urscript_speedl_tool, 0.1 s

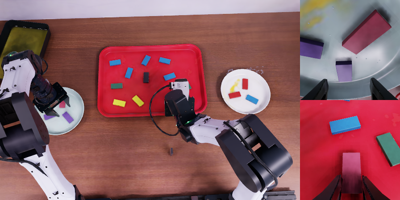R 96 879 359, -7 66 74, 100 1 9, 19. L -311 858 299, 24 95 -20, 73 -4 68, 46. Camera 902, 0 93 36, 100 0 0

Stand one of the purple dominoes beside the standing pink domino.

speedl(in_tool([0.010, -0.011, -0.077, 0.02, -0.36, -0.45]), a=5) # right
rq_move(222) # right
speedl(in_tool([0.000, 0.000, 0.000, 0.00, 0.00, 0.00]), a=5) # left
rq_move(133) # left
